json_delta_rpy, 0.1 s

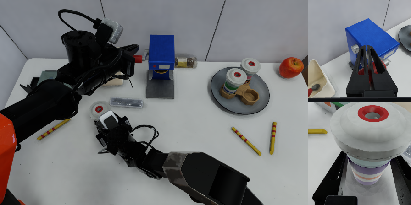R 334 176 70, 74 62 -26, 65 -76 2, 52. L 453 65 269, 80 -54 -26, -56 -83 0, 3. Camera 56 0 656, 50 2 -86, 3 -100 0

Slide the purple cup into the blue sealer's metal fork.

{"right": {"position": {"x": -0.1, "y": 0.1, "z": -0.4}, "rotation": {"roll": 0.1, "pitch": 0.3, "yaw": 0.0}, "grip": 0.12}, "left": {"grip": 0.02}}
